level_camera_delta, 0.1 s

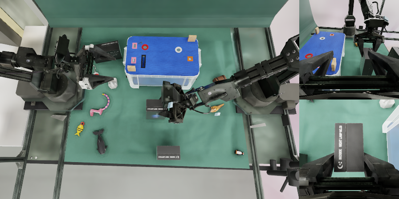R 34 745 200, -67 74 0, 1 1 100, 51. L -147 584 302, 100 7 -1, 0 -8 -100, 74. Camera 873, -1 95 30, 100 1 0

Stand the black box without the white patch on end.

R505514502502500496458 L500500500
